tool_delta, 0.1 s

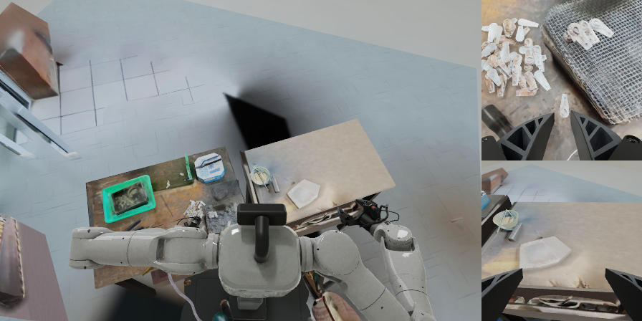R 453 1151 439, -33 57 75, 92 3 39, 89. L -179 1324 392, 15 89 42, 94 0 -35, 27. Camera 1347, 0 87 50, 100 0 0

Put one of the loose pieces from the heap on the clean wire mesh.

L502501502500500501493
